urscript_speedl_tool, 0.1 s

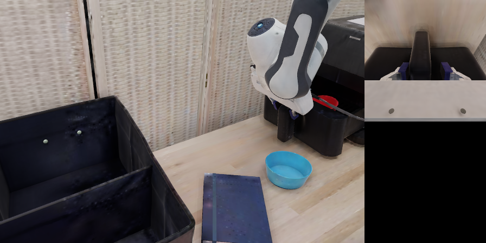R 314 445 856, 42 87 25, -50 -1 86, 54. Camera 551, 1 50 87, 100 -2 0

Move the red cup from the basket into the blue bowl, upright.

speedl(in_tool([-0.006, 0.001, -0.026, 0.00, 0.00, 0.00]), a=5)
rq_move(72)
